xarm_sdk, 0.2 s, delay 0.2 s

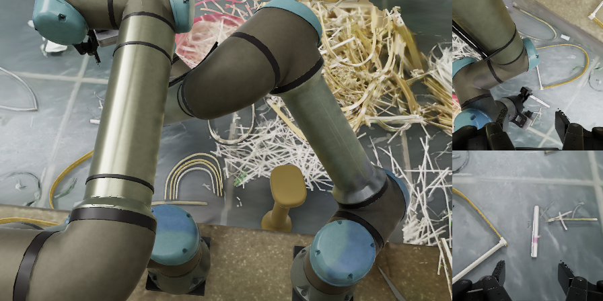R 460 398 123, -1 44 -90, 100 3 0, 67. L 337 334 506, 12 8 -99, -48 88 1, 59. Camera -265 29 1191, 49 5 -87, 10 -99 0
right.set_servo_cartesian([459.6, 397.9, 123.3, 179.9, -25.8, 91.6])
right.set_gripper_position(647)
left.set_servo_cartesian([337.4, 333.6, 505.5, 179.5, 8.1, -151.2])
left.set_gripper_position(576)

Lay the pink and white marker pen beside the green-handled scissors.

right.set_servo_cartesian([463.7, 430.2, 73.2, 180.3, -28.9, 86.8])
right.set_gripper_position(646)
left.set_servo_cartesian([337.4, 333.6, 505.5, 179.5, 8.0, -151.1])
left.set_gripper_position(578)
